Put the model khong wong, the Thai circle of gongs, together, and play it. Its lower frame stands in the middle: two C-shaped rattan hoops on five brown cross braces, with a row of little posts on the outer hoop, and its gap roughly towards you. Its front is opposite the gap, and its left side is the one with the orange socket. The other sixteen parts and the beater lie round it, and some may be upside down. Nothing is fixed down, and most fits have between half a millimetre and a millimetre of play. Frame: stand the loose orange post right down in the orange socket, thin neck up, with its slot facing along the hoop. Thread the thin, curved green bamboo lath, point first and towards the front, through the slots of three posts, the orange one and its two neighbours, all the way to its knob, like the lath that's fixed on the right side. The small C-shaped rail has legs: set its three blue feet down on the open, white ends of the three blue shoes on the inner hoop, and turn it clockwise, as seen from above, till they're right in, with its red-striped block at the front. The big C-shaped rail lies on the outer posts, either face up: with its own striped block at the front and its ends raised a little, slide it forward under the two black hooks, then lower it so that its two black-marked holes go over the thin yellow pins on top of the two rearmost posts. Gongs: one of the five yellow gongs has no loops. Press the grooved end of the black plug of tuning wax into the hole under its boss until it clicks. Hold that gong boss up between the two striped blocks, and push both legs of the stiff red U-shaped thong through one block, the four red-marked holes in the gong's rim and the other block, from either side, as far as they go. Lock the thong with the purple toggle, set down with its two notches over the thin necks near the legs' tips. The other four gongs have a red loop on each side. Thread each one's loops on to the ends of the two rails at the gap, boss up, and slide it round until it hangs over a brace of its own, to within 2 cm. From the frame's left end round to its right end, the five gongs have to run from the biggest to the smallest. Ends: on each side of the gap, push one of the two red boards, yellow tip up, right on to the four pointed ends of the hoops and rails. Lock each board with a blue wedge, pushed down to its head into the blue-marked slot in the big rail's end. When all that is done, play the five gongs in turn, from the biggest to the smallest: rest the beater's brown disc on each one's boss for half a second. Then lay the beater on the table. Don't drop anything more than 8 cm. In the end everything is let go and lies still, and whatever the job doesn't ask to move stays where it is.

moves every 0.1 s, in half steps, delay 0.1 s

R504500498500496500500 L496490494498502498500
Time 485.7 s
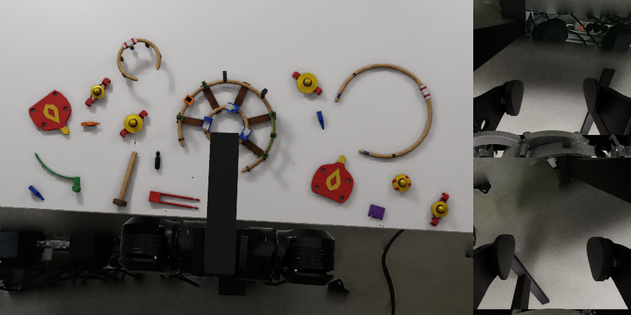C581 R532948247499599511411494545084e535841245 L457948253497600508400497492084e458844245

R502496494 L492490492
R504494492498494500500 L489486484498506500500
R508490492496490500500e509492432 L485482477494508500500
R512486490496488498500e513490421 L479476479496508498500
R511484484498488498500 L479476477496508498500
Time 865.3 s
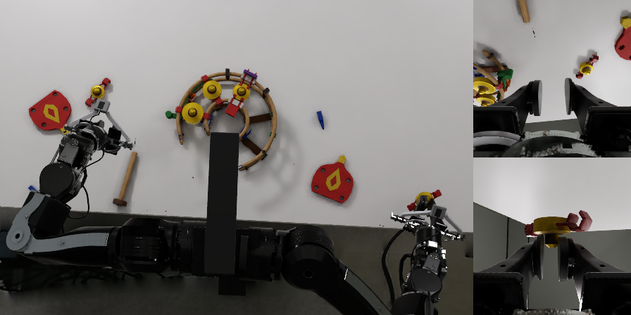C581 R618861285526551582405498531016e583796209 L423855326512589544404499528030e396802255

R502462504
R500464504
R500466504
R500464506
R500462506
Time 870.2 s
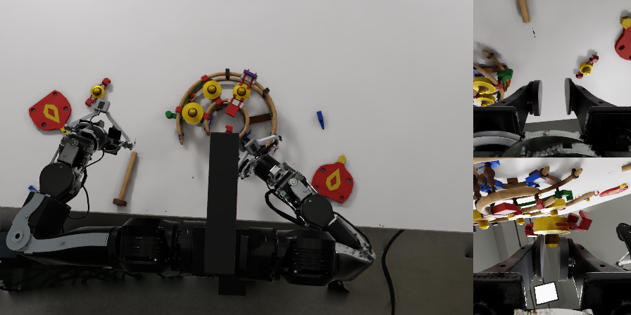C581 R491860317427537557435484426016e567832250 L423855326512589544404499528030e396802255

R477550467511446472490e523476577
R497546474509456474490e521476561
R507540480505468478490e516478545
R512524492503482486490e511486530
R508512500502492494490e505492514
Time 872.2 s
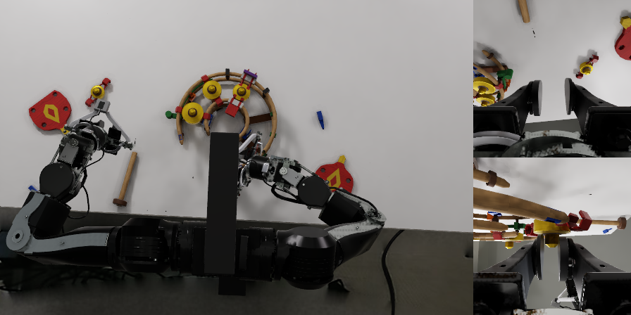C581 R488870309419550531463499407016e572827265 L423855326512589544404499528030e396802255

R506500502
R506502502
R506502500
R504500500502500502490
R506500502
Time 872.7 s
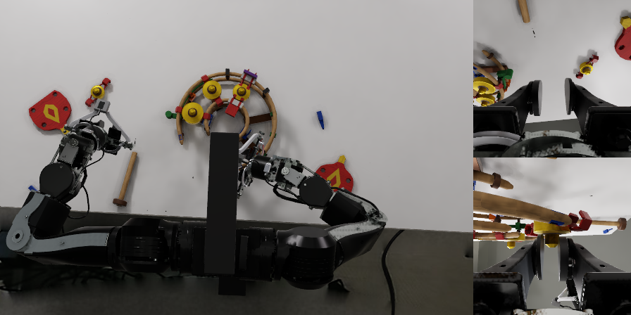C581 R489870310419548532463500407016e573826264 L423855326512589544404499528030e396802255

R506502500
R506504500
R504502500
hold
hold
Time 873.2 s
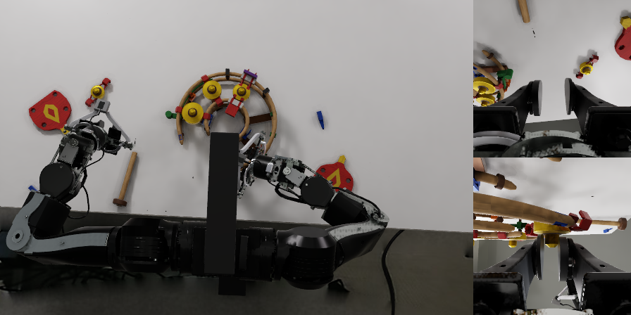C581 R490871310419548532463500407016e574826264 L423855326512589544404499528030e396802255

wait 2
R504500502
R508500506502500500490
R510498508
R510498508
R512498507
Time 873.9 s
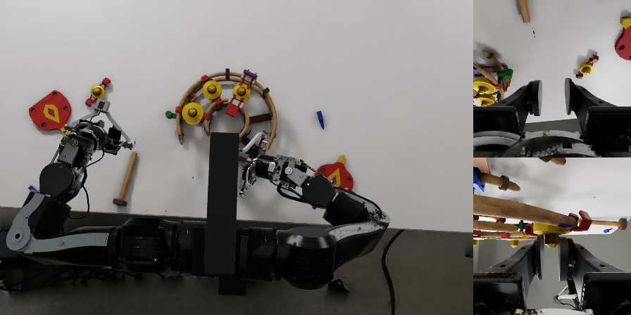C581 R492870310418548532464500407016e574825264 L423855326512589544404499528030e396802255

R516500509
R514502509
R514502509
R516502509
R514504507
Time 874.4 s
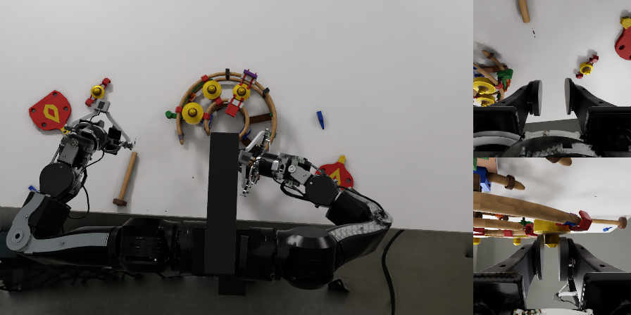C581 R494870312418547532464501407016e575824264 L423855326512589544404499528030e396802255

R512504507
R512504505
R512504505
R512504505
R512504505
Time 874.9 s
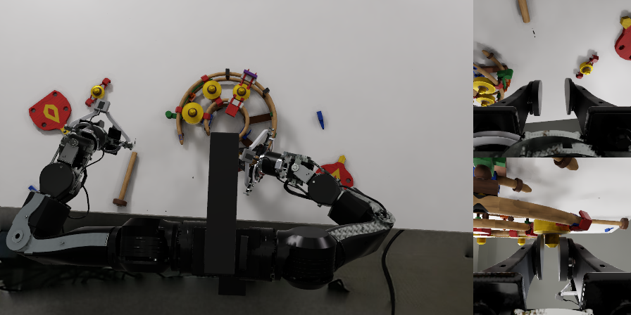C581 R495870312418547532464501407016e576823264 L423855326512589544404499528030e396802255

R512504507
R512504507
R512504507
R510504506
R510504504
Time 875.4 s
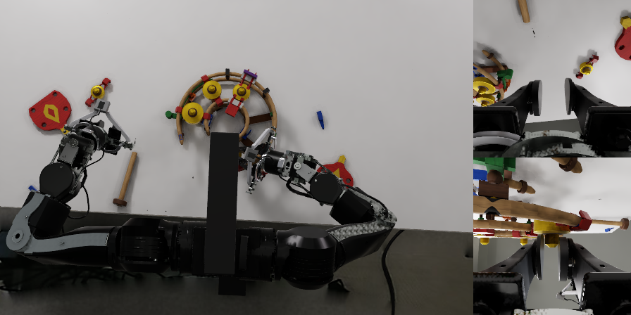C581 R497870313418547532464501407016e577823265 L423855326512589544404499528030e396802255

R510502506
R510502506
R510504508
R510504506
R510504506
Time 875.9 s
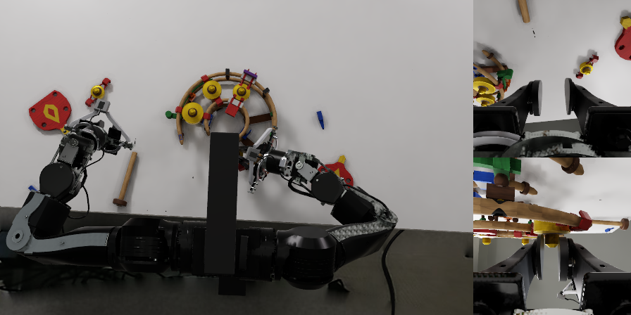C581 R498870313418547532464501407016e577822265 L423855326512589544404499528030e396802255

R510504506
R510504508
R512504507e508490508
R512502507e508488510
R510504508
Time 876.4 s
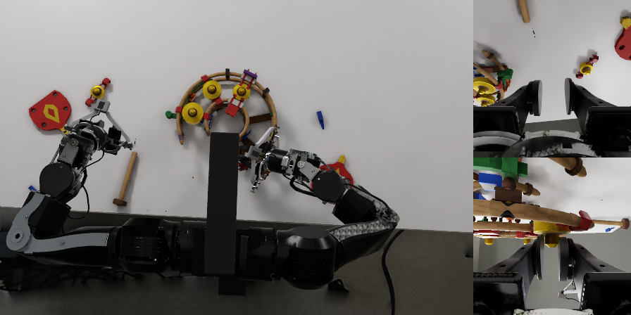C581 R499870314418547532464501407016e578822265 L423855326512589544404499528030e396802255

R508504506
R506504504
R504502504
R504504504
R504502504
R502502504
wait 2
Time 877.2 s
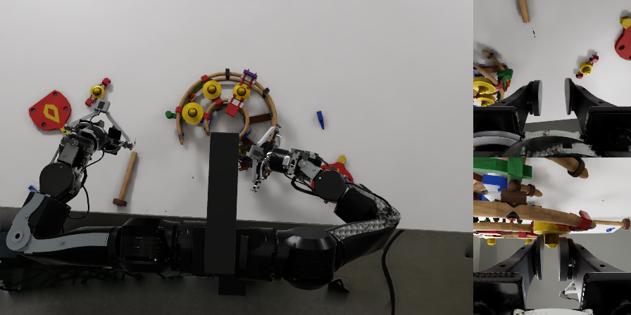C581 R500870314418547532464500407016e579821266 L423855326512589544404499528030e396802255

R504502502
R508502502502498500490
R510502504
R512502503502496498490
R512504503502496496490
R510504504502496498490
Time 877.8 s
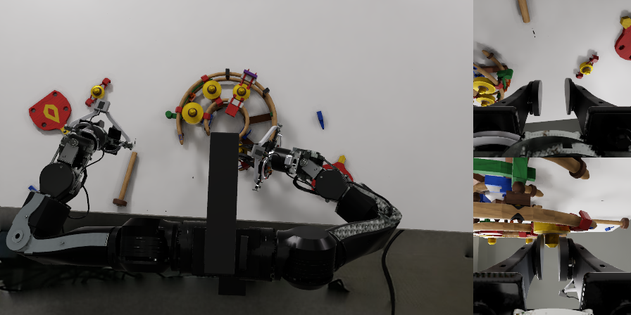C581 R501870314417546531466500406016e579820267 L423855326512589544404499528030e396802255

R508504504
R508504504502494496490e507488514
R510504504502492496490e507486518
R512502507502494496490
R512504505500494496490
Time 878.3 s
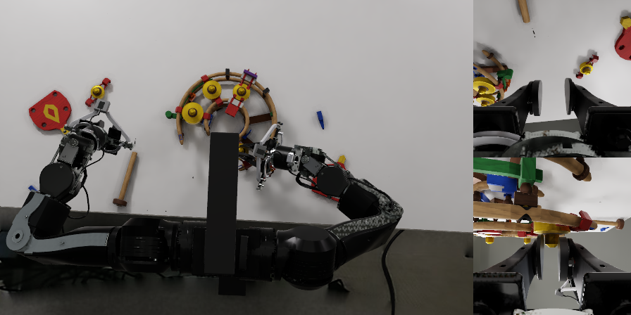C581 R501870315415546527470501405016e580819269 L423855326512589544404499528030e396802255

R512504505502494498490
R510504504502494498490
R510504504502494496490
R510504504500492496490
R510504504500494498490
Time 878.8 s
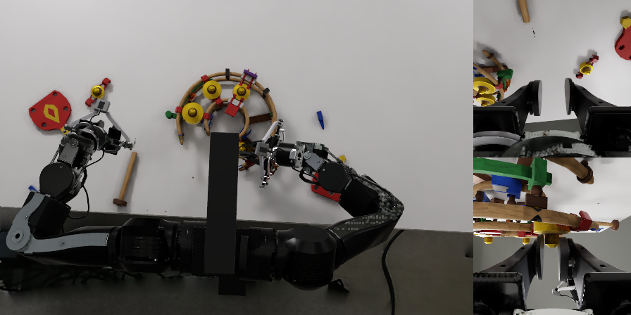C581 R503870315414546523475501403016e580818270 L423855326512589544404499528030e396802255

R506504504
R504504500
R502504500
R502504500
R502504500
R502504500
R502504500
R502504500
R502504500
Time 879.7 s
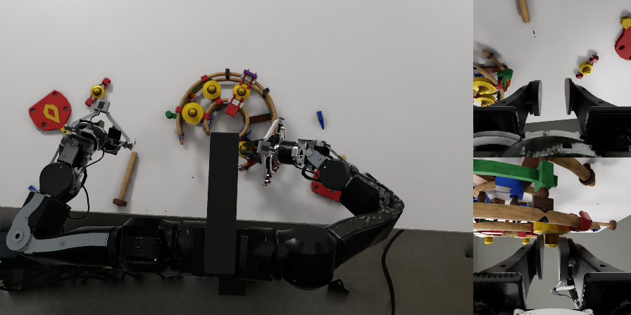C581 R503870316414546521476501403016e580817271 L423855326512589544404499528030e396802255

R502504500
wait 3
R502502500500500498516
R502502500500500498516
R500498498500500502513
R494492492
R494492494
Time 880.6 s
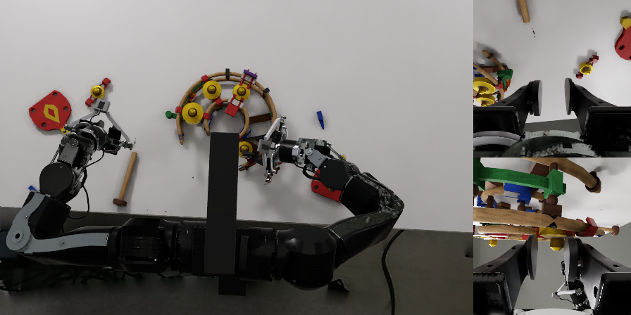C581 R505871317416548523475504403030e580817271 L423855326512589544404499528030e396802255

R494492494
R494494496
R498484496
R502474496
R506468498
R506466500
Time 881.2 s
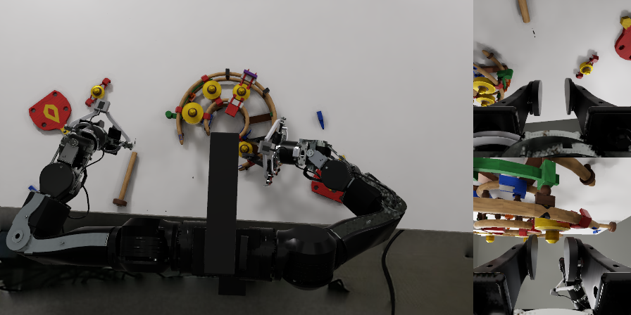C581 R505868315415548522476502403030e582816271 L423855326512589544404499528030e396802255

R504468502
R506468504e516476507
R508468502e516474507
R508466504
R506464504
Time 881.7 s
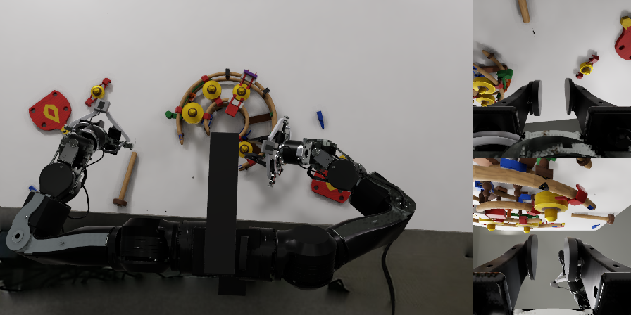C581 R506861315415548522476502403030e585811271 L423855326512589544404499528030e396802255

R506468504
R504480504
R502490506
R498496502
R498496502
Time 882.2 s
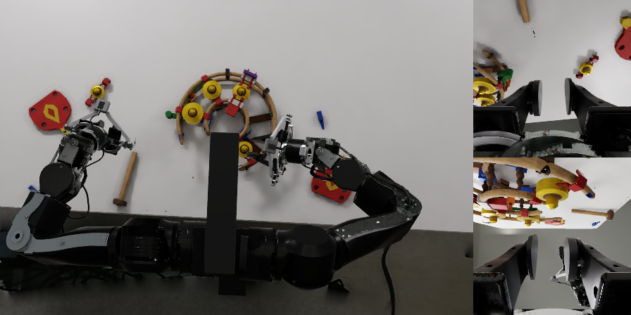C581 R507858315415548522476502403030e587809270 L423855326512589544404499528030e396802255

R498496502
hold
hold
R506500508500504500500e502500498
R523504521498514496500e506500490
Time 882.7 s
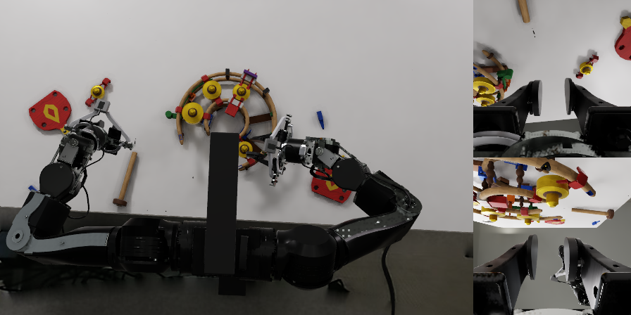C581 R507857315415547522476502403030e587809270 L423855326512589544404499528030e396802255

R552508538496530490500e511498478
R582512549493544484500e517494465
R610516549489556480500e520490455
R632516543485562477500e522486451
R649516526479564477500e522482447
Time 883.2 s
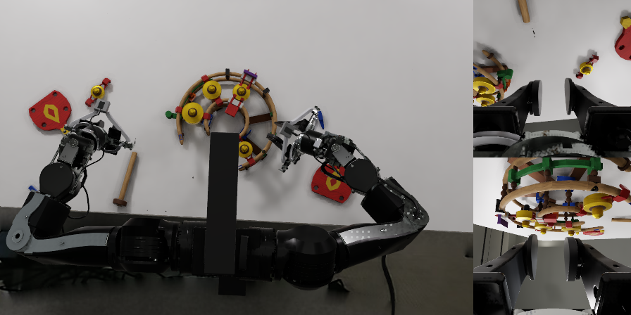C581 R528858328436560549441503420030e590807263 L423855326512589544404499528030e396802255

R658512507473566477500e522478447
R660506489469566477500e522474449
R647498472469560481500e520472453
R628492459469554485500e518470457
R608490451470546489500e515470465
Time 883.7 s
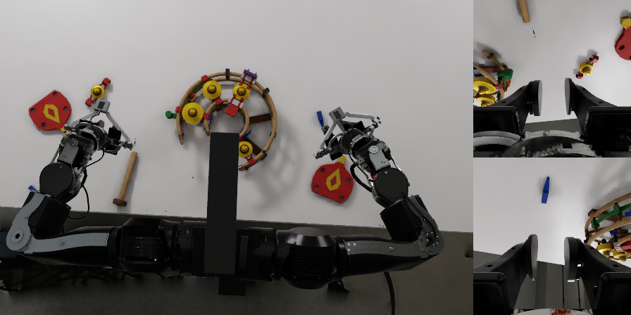C581 R564858327478580555408501462030e595802253 L423855326512589544404499528030e396802255

R584488452474536493500e511474472
R558490462480526495500e509480480
R533496473488516497500e505486488
R513500485494506498500e502494494
R504502492
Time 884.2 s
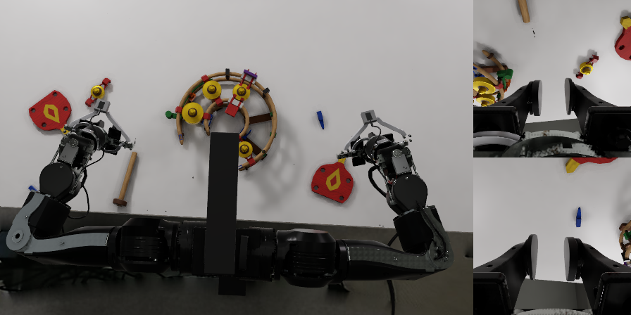C581 R577856320492588546402501481030e597797248 L423855326512589544404499528030e396802255

R500502496
R500504498
R500504498
R500502498
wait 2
L506502502502502498500e502502502
L526508509506510494500e504512506
L557516516510522490500e511524516
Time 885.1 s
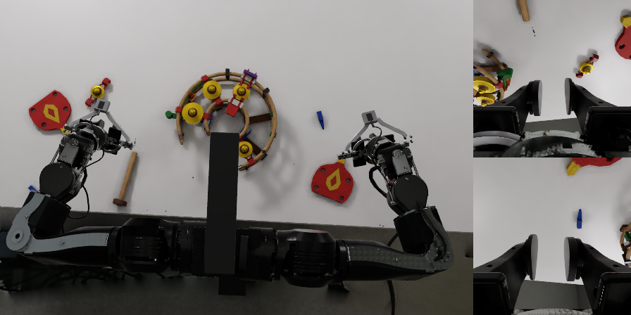C581 R577856320492588546402501481030e597797248 L425855327514588546405500530030e397803256

L593522522513534485500e519538525
L625520527519544479500e526546537
L655514526523552473500e532550549
L677504517523560471500e539550560
L690490504525568469500e543544570
